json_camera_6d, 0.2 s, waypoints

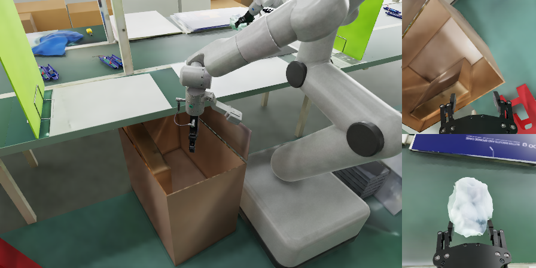R 223 -592 1464, -26 11 96, 89 -35 29, 61. L -24 25 940, -4 72 69, -13 68 -72, 70. Camera 553, 0 -79 -62
{"right": {"position": [0.223, -0.592, 1.464], "rotation": [-0.363, -0.932, 0.008, 0.894, -0.346, 0.286], "gripper": 0.061}, "left": {"position": [-0.024, 0.025, 0.940], "rotation": [0.991, 0.118, -0.061, -0.126, 0.683, -0.720], "gripper": 0.070}}

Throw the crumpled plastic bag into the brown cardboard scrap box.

{"right": {"position": [0.206, -0.578, 1.443], "rotation": [-0.419, -0.908, -0.030, 0.848, -0.402, 0.345], "gripper": 0.055}, "left": {"position": [-0.024, 0.025, 0.940], "rotation": [0.991, 0.117, -0.061, -0.125, 0.683, -0.719], "gripper": 0.071}}
